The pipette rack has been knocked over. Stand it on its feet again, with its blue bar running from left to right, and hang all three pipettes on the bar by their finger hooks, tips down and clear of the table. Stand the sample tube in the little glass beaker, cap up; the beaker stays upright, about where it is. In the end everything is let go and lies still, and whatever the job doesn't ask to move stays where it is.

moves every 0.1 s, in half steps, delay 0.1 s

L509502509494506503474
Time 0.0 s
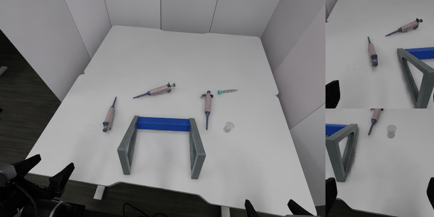C555 R569614262500556583600499500101 L430608286523548585597494477101

L519504519487512506474
L538510536477522510486
L554508548471532511500
L566506560469540511500
L573508567469544511500
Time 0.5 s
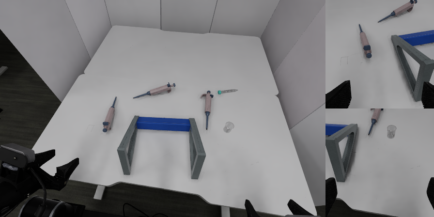C555 R569614262500556583600499500101 L435611291528563573594497466076

L576512573471546509500
L579514577473546506500
L582518580476548502500
L582520584478548499500
L585528588482548499500
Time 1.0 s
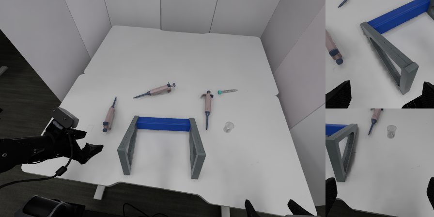C555 R569614262500556583600499500101 L450616305542580543579492439076

L585532590481548497500
L589540591485550494500
L594546593486552490500
L599550590490554485500
L603554589491554481500
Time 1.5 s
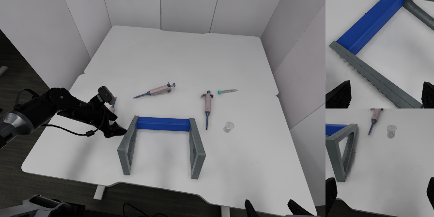C555 R569614262500556583600499500101 L466626325553583515553481418076

L605558589494554477500
L607562588498552472500
L602566583503546469500
L597570576507544467500
L580568558507536470500
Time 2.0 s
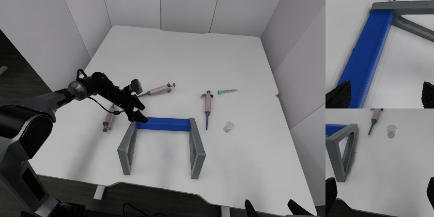C555 R569614262500556583600499500101 L486641346566575493519474405076

L566562544508528474500
L546548523505518481500
L532536511502512486500
L520516501500508490500
L514502498499504492500
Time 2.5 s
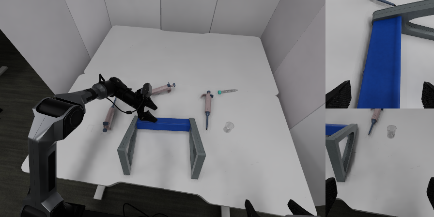C555 R569614262500556583600499500101 L495655354573567486502477403076

L512494496499504494500
L512492496499502494500
L510492496
L509492494
L507494495
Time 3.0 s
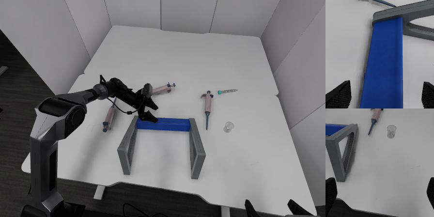C555 R569614262500556583600499500101 L496655354574566486501478403076

L505498495
hold
hold
hold
hold
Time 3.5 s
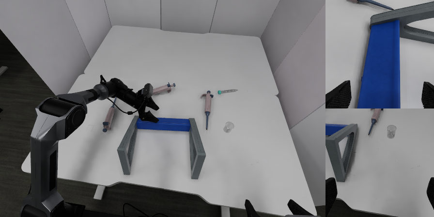C555 R569614262500556583600499500101 L497654353575565485500477403076

L509520503498502500500
L519540503496504499500
L526558500494506499500
L530566497494506499500
L527556494496504499500
L523544492497504496500
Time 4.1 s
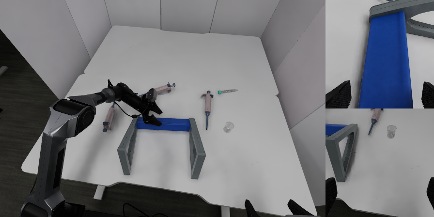C555 R569614262500556583600499500101 L501664353575564480497473404076

L517532495
L514524498
L507514503
L503506506
L499504506
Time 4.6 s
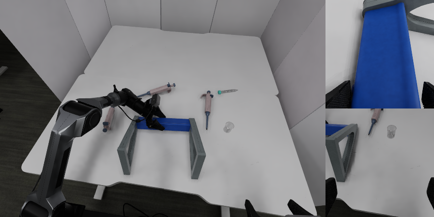C555 R569614262500556583600499500101 L504669351575562477494472404076

L499504506
L499504506
L499504506
L499504504500498502460
L498502502500500502460
L500502500498500500460
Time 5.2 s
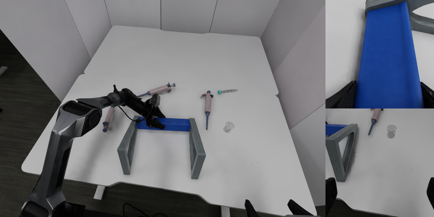C555 R569614262500556583600499500101 L504670351575562478495472404060

L498502502500500500460
L498502502500500500460
L498502502500500500460
hold
hold
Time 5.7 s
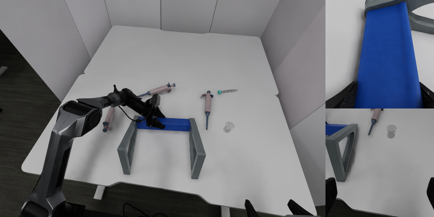C555 R569614262500556583600499500101 L505670351575562478495472404058

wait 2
L498478498500498500490
L498456498502496500490
L497418496512494500490
L499378494522494499490
L506346497536498494490
L515328496543500489490
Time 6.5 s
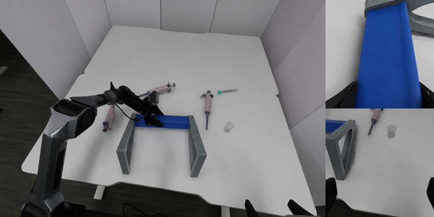C555 R569614262500556583600499500101 L503662352574566486498481402058

L519326491549500490490
L520330489554498494490
L520332487560494497490
L520334489567490500490
L517332489573486501490
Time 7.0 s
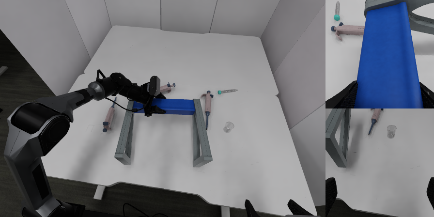C555 R569614262500556583600499500101 L505633353574566511498519402058

L513330492577480500490
L505346493577478500490
L498358500579476498490
L495380505581480497490
L493394507585482497490
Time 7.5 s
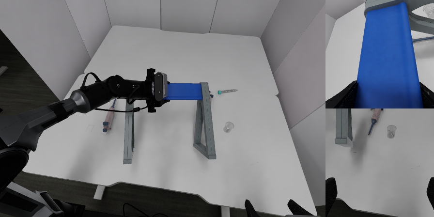C555 R569614262500556583600499500101 L508610350568555548500566425058

L495414509580488495490
L499424504566496492490
L506426499569506491490
L511436494573518488490
L515444492579526486490
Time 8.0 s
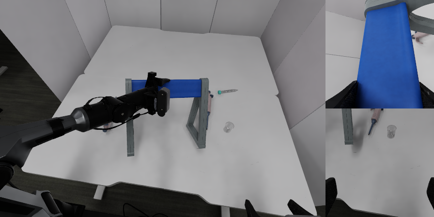C555 R569614262500556583600499500101 L507607351564534568494591459058

L511464492568532481490
L507480491560534480490
L503492491543532479490
L504498489533532479490
L504500487520524483490
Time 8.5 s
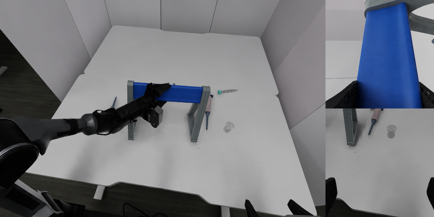C555 R569614262500556583600499500101 L508613351578510562493600493058

L504502487512520486490
L504502487506514489490
L504502487505510491490
L504498487503508493490
L504494487501506496490
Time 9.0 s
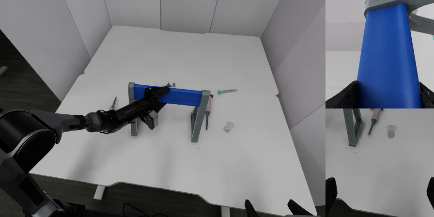C555 R569614262500556583600499500101 L508616352584501555498600500058

L504492487
L504492487
L504492487
L504492487
L504492487
L502494489
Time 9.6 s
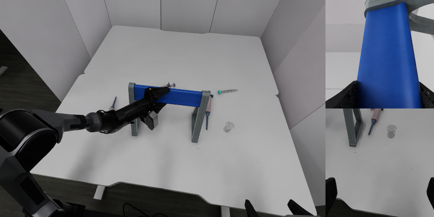C555 R569614262500556583600499500101 L508616351584501554499600500058

L503494491
L501494494
L501494496
L502494498
L502494500
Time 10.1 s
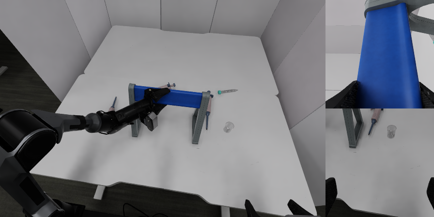C555 R569614262500556583600499500101 L508616350585501553499600500058

L502494500
L500494500
L500494502
L498494502
L498494502
L498496502
L498496502
L498496502
L498496502
L500496502502500500527
L500496502502500500527
L500496502502500500522
L499510504498498502505
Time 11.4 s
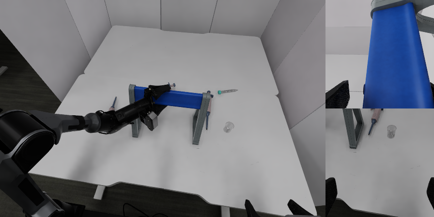C555 R569614262500556583600499500101 L509614350585498552501600501081

L499516504
L499516504
L498514502
L498514502
L500514502
L500512502
L500510502
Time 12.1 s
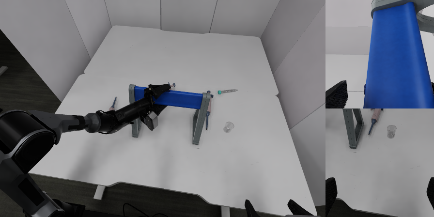C555 R569614262500556583600499500101 L509614350585499553501600501084

L498504500
hold
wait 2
L487500482
L474498464
L459484448498500498500
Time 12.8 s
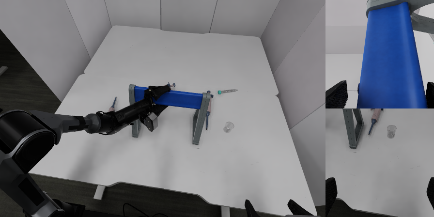C555 R569614262500556583600499500101 L508616349585501553499600499084

L454464440497500494500
L466442449486500488500
L479432459473500482500
L497422480460494476500
L511418494451490473500
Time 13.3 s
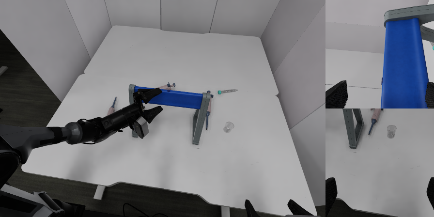C555 R569614262500556583600499500101 L501608339584502554505599490084

L516410524449482470471
L512400549448474466471
L504406574450466463482
L496416590452462465500
L489438607451460469500
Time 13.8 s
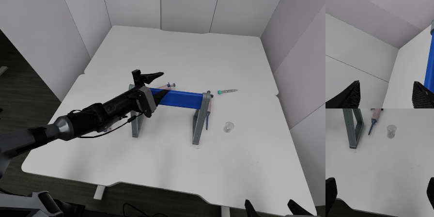C555 R569614262500556583600499500101 L504591347575506566528587461055

L486462620447462474500
L483494626444466480500
L478514627445470486500
L474542619446478494500
L475558611447484498500
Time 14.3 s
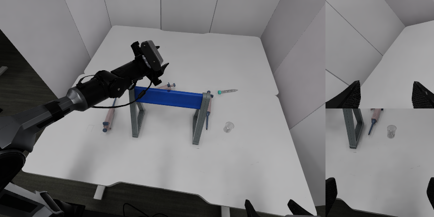C555 R569614262500556583600499500101 L502586371558523578552564443055

L477584601453494507500
L480600590453498511500
L478620578458506517500
L476632569461510520500
L476640554465516522500
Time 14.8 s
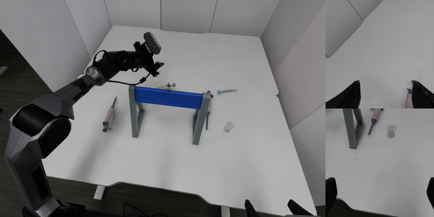C555 R569614262500556583600499500101 L498607391552552567551544426055

L475644545467520521500
L472642529470522517500
L471636521474524514500
L476614512480520511500
L479594507485518508500
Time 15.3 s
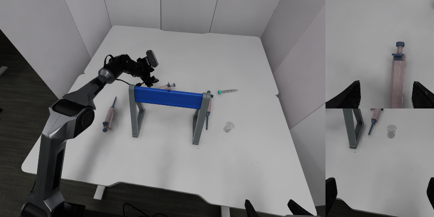C555 R569614262500556583600499500101 L493639398552573545534530411055

L485564504491512506500
L488542504496508503500
L493516505
L495498505
L497492505
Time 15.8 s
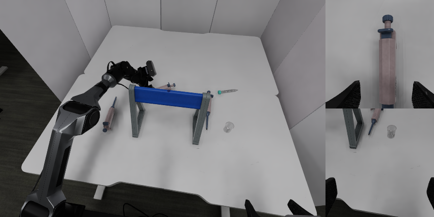C555 R569614262500556583600499500101 L491652398552578536527525407055

L497492507
L497492507
L497492505
L497492505
L497494505
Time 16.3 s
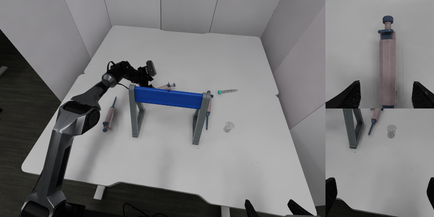C555 R569614262500556583600499500101 L491652398552577536527525407055

L496494503
L498496500
hold
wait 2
L504516501500500500494
L509534505500500500495
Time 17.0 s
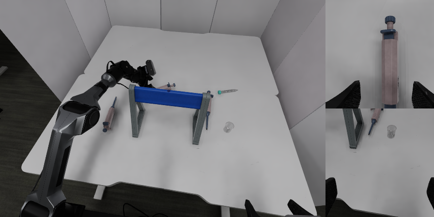C555 R569614262500556583600499500101 L490652399552577537527526407054

L515554508
L518570513
L519566517
L521558517
L519544515
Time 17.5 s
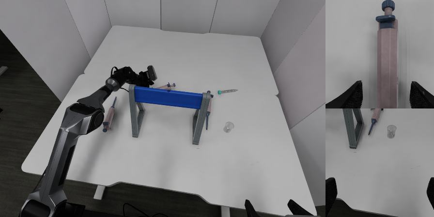C555 R569614262500556583600499500101 L491662401552578536527525407051

L517534516
L514524512504498499500
L511520508
L511514504
L509508503
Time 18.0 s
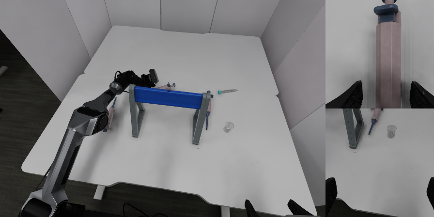C555 R569614262500556583600499500101 L493668403552577537527526407051

L507504503
L507504503
L506504501502500500460
L504504501502500500460
L504506501500500502463
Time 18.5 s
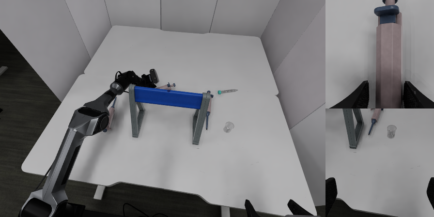C555 R569614262500556583600499500101 L494668403552577537528526407037

L502506500500500500472
L502504498500500500472
L502506498498500500472
L502506498
L499504496
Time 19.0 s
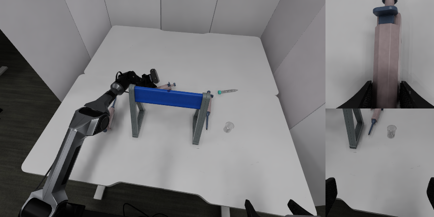C555 R569614262500556583600499500101 L494668404552576538528527408029

L499504496
L499506496
L499504496
L499504496
L499504496
L499504496
L499504496
L499504496
L500504498
hold
L495464497502500500490
L491428495506500499490
L482388491508496497490
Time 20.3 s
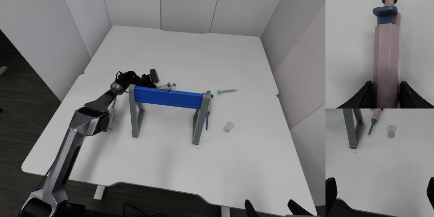C555 R569614262500556583600499500101 L494668402552577537528525407029

L475348498511492494490
L466316503514480486490
L460304504513470480490
L449306500512458474490
L445310497511452468490
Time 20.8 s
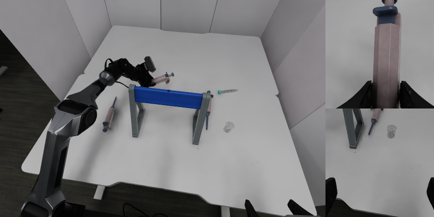C555 R569614262500556583600499500101 L490643397553575540538522410029

L441314487512448464490
L438314479514446461490
L438320465515444457490
L436324453517446455490
L438340439519450454490
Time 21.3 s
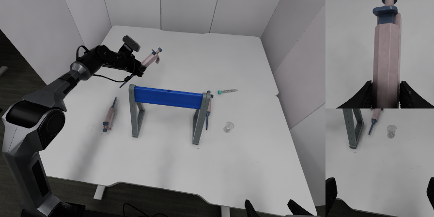C555 R569614262500556583600499500101 L479613390550564558569510429029

L438352427519452454490
L446374415522460460490
L453388408525466466490
L470412399528478475490
L483432393531486481490
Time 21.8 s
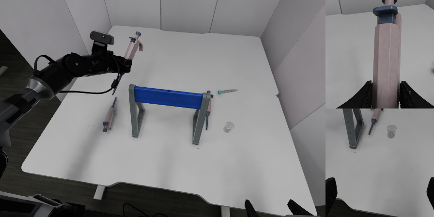C555 R569614262500556583600499500101 L470594373546550574586494450029

L502460386536494482490
L516480382540500484490
L525502387539502478490
L528516392538500470490
L525522405535496462490
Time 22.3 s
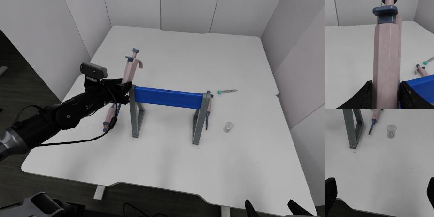C555 R569614262500556583600499500101 L473596344551532580586491450029

L521522414534494458490
L514518435526490461490
L510520450521486464490
L511520478515482477490
L508520497512480486490
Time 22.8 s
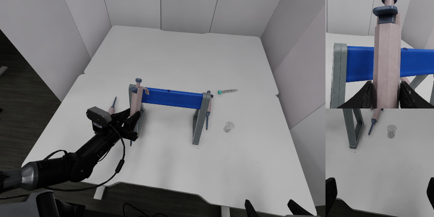C555 R569614262500556583600499500101 L480610326554513583583479449028

L505506519511480494490
L503496532510480498490
L500482528510486496490
L499470520511490494490
L498464514513494494490
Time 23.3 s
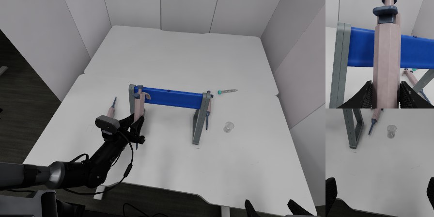C555 R569614262500556583600499500101 L482617327547514587587478457028

L498464512513494494490
L498464512513494494490
L498464512513494494490
L497470509512496496490
L497482505506498499490
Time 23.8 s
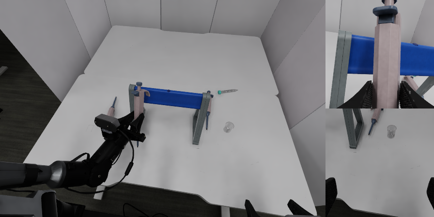C555 R569614262500556583600499500101 L482614329545510589588478458028

L498492502
L498496502
hold
hold
hold
hold
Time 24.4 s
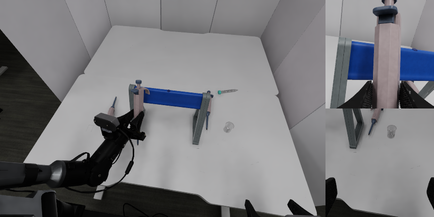C555 R569614262500556583600499500101 L482612329545508589588479458028

hold
hold
hold
hold
hold
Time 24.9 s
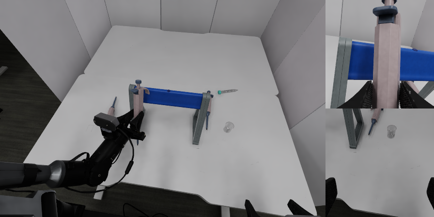C555 R569614262500556583600499500101 L482612329545508589588478458028

hold
L503502520499492504490
L504506540498484511490
L505512560496478515490
L503520570493474519490
L502522562493476517490
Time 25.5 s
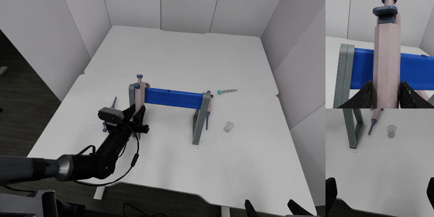C555 R569614262500556583600499500101 L483612336537510592592482465028

L502522552492480515490
L499530522494488511490
L498540498495494507490
L496546485497498505490
L496548476
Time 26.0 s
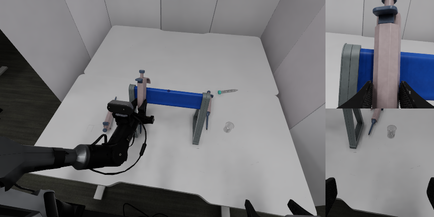C555 R569614262500556583600499500101 L483616343526516595596488475028

L497542478
L497536480
L498526486
L498518490
L499516492
